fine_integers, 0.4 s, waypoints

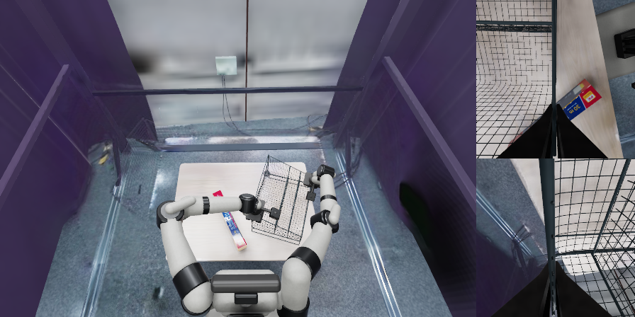R 563 -370 113, 25 -9 -96, 30 95 -1, 3. L 332 -63 211, -7 -16 -98, -95 31 2, 4. Camera -94 8 1323, 57 2 -82, 1 -100 -2
56335,-37013,11343,4380,28431,-685,335,33199,-6343,21118,17600,-24129,1364,351

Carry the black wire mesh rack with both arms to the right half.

56527,-37174,10827,4484,28262,-667,0,33380,-6383,20286,17571,-24173,1462,0
